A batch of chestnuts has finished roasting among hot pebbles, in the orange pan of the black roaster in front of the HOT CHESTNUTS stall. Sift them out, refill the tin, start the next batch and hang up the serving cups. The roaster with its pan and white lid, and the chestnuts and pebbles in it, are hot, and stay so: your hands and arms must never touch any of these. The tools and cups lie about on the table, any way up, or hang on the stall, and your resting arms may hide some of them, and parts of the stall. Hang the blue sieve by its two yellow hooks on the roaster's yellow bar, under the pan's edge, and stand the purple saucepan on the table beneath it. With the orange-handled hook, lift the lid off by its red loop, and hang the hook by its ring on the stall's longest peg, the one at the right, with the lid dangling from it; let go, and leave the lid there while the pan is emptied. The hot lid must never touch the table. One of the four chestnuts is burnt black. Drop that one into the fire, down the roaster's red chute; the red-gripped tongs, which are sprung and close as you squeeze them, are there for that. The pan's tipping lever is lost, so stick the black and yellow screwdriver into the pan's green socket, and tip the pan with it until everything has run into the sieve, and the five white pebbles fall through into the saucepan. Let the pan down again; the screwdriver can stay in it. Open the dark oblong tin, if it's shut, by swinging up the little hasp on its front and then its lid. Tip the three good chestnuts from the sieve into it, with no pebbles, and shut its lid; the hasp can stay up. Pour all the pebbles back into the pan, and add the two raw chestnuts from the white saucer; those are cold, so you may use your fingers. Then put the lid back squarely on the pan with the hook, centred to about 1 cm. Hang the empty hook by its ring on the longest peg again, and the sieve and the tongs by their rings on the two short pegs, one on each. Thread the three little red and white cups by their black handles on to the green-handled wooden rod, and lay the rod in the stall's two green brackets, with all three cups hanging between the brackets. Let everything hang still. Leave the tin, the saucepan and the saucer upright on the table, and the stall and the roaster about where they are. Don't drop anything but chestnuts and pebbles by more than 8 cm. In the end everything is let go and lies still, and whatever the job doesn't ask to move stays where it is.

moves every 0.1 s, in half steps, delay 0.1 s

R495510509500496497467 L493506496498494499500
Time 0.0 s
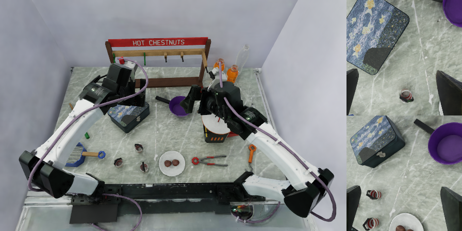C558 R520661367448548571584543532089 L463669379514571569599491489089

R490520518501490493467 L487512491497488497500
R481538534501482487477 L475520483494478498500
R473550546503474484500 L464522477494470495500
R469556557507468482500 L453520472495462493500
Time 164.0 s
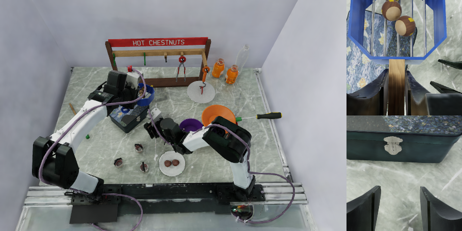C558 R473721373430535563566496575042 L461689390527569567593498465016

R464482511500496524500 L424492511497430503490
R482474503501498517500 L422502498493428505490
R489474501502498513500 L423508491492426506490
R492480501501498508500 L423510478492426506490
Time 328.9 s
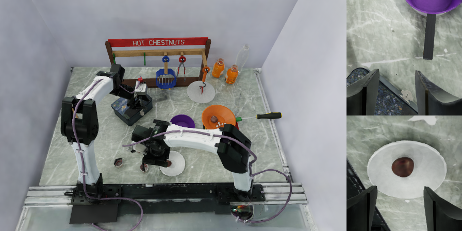C558 R495720326496600500517500599049 L477703394586550500497506400040

R519552503
R516544503500500500500
R507536504
R500526506
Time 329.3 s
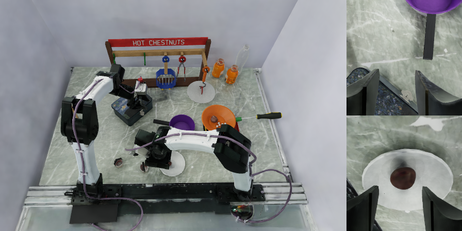C558 R497727325496600500516500599047 L477703394586550500497506400040

R505530504
R513534501
R516536500497502495500
R517532499497502495500
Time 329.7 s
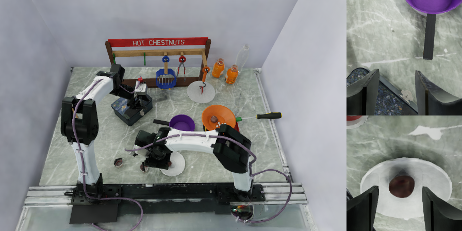C558 R496729326493600501516500599047 L477703394586550500497506400040

R516524500497502495500
R516522500497502495500
R516520500497502495500
R522518496497502492469
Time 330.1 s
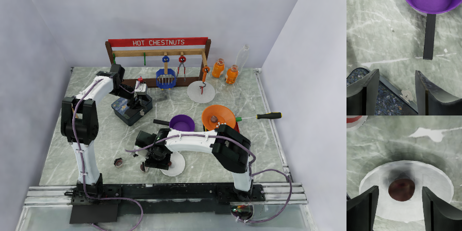C558 R496730326493600501516500599047 L477703394586550500497506400040

R529518494495502488469
R529500494495502488478
R529482494495502488492
R521462497497502492492
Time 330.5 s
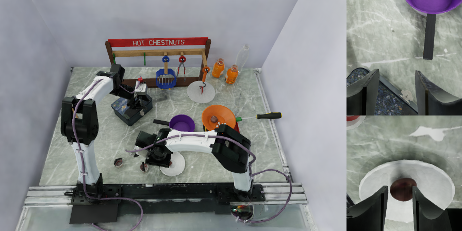C558 R496730325494600501516500599025 L477703394586550500497506400040

R509444502498502499492
R506450502
R502458504
R503466503
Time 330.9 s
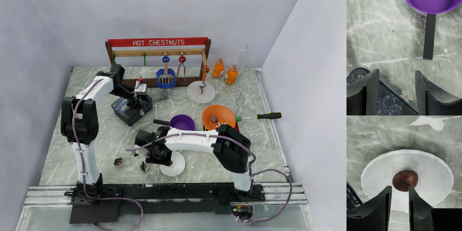C558 R497726325497600500516500599017 L477703394586550500497506400040

R500500500500500500500
R500500500
hold
hold
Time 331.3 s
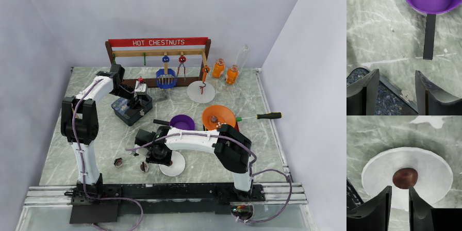C558 R498726325497600500516500599017 L477703394586550500497506400040

hold
hold
R502498501500500500530
R502498501500500500530
R501500498500500500521
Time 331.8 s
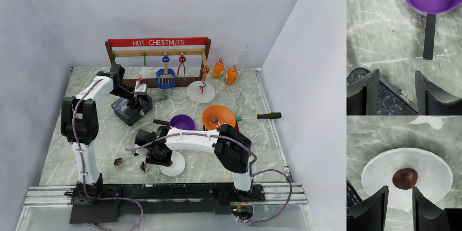C558 R497726325497600500516500599035 L477703394586550500497506400040

R501498498
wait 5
R501500498500502500500
R501500498500504500500
R503498500499512502500
R504498501499520502500
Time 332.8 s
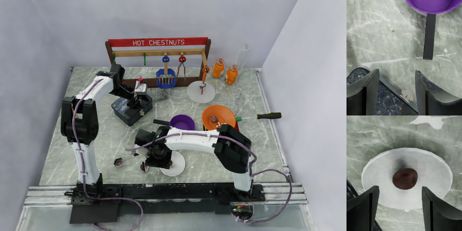C558 R497726325497600500516500599046 L477703394586550500497506400040

R505498504497528503500
R506496508496534505500
R504498514498534506500
R501498514498532509500
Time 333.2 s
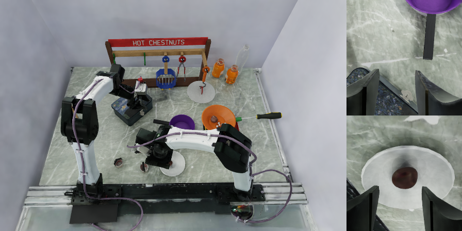C558 R498727326497600500526501597046 L477703394586550500497506400040

R498508509499522507500
R497518503499516507500
R496522499500510506500
R494524500499508504500
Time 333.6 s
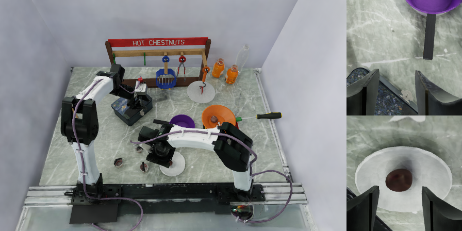C558 R499729327496600500535502594046 L477703394586550500497506400040

R494522500500506503500
R496524499
R498522499
R501518498
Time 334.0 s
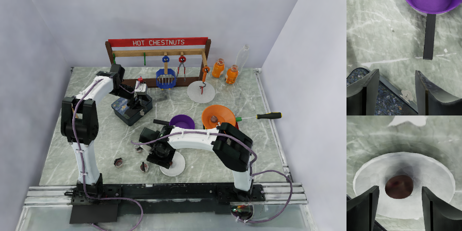C558 R499731327495600500536502593046 L477703394586550500497506400040

R497512500
R497510500
R503510497497502497470
R505510497495502496470
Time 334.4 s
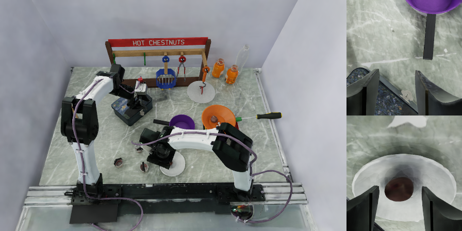C558 R499732327494600500537502593042 L477703394586550500497506400040

R510502495495502493479
R511494494495502493486
R514480493495502493486
R510466495495502493486
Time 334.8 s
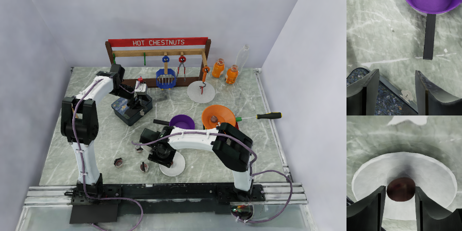C558 R500732327495600500537502593031 L477703394586550500497506400040

R497450500498502499490
R483438507500502506490
R485448505502502507490
R492460503500502506490
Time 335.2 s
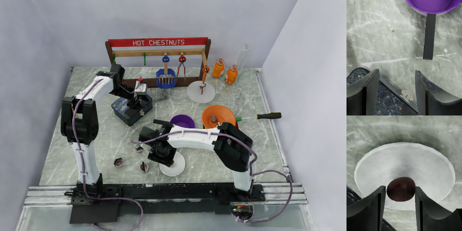C558 R500728327497600499537502593031 L477703394586550500497506400040

R497472500
R496478502
R493478502
R493478502
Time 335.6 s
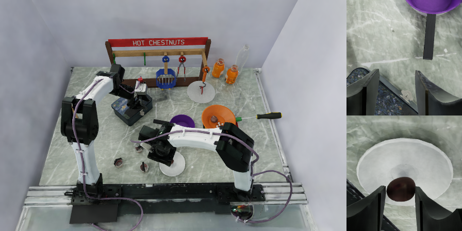C558 R500726327497600499537502593031 L477703394586550500497506400040

R493480502
R494484500
R497492500
hold
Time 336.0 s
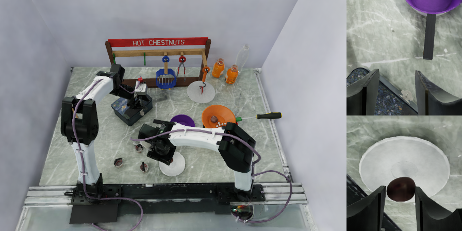C558 R499724327495600500537502593031 L477703394586550500497506400040

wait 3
R505502510500508497490
R508502518501516496490
R515502529502524494490
R521506534502528491490
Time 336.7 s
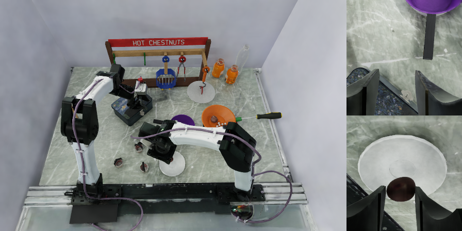C558 R499723329495600500541502591031 L477703394586550500497506400040

R527506536502532489490
R532508539502536486490
R542506540500542482490
R551506539497548479490
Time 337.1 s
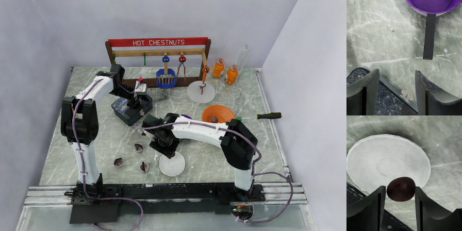C558 R501720335496600501556501583031 L477703394586550500497506400040

R560496534496550478490
R567488529496552478490
R568472522496550480490
R566458518496548483490
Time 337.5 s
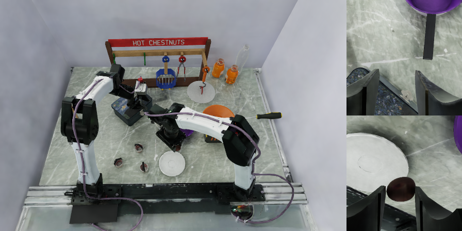C558 R508717343502600500577499564031 L477703394586550500497506400040

R559448512498544490490
R553440506501538493490
R553426506504538498490
R552418511504538501490
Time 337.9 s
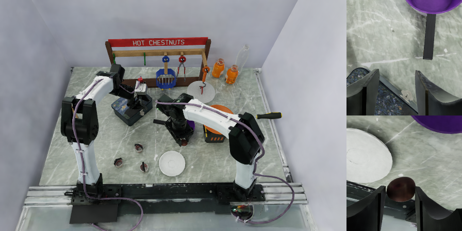C558 R514711346503600498588498548031 L477703394586550500497506400040

R556414525508544507490
R557414531509546511490
R557424539509548514490
R553434543509548514490
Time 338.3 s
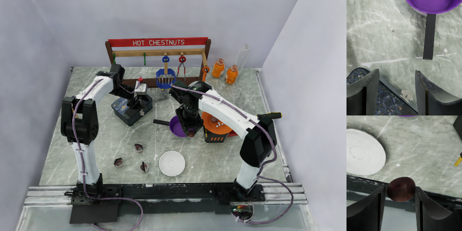C558 R522697352497600503596502527031 L477703394586550500497506400040

R547452549508548515490
R545464555507548514490
R547480559505548515490
R545486564505548515490
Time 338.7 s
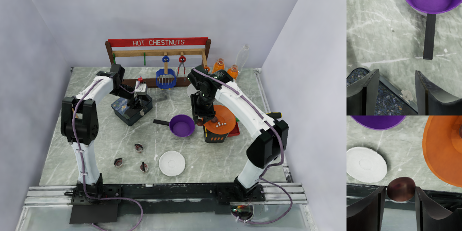C558 R531688362491599510600509502031 L477703394586550500497506400040

R548498563504550514490
R546502569504550514490
R547508568502550513490
R547516565501552511490
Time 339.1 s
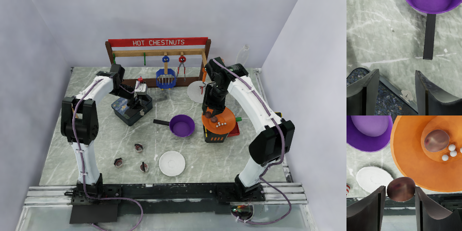C558 R541686371488598514596515475031 L477703394586550500497506400040

R548524555495552509490
R550532546491552508490
R547530531486552507490
R548524518485552505490
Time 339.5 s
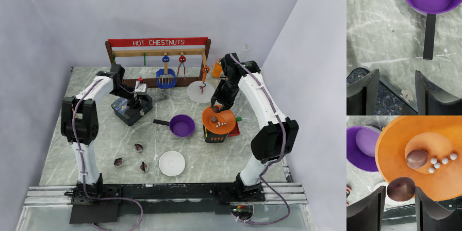C558 R551686378488598516584519449031 L477703394586550500497506400040

R543514503483550504490
R539508489480548501490
R530504487483540501490
R524504491489534501490
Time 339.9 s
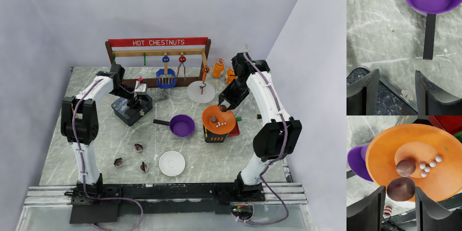C558 R559686380489598514568518429031 L477703394586550500497506400040

R515526492490522499490
R509540492491514498490
R504552490491506498490
R502552494494504498490
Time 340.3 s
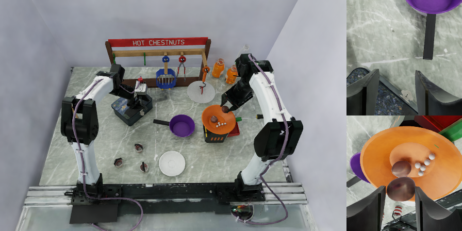C558 R562688379490599511559515421031 L477703394586550500497506400040

R503544500
R502534504
R503526505
R503524503
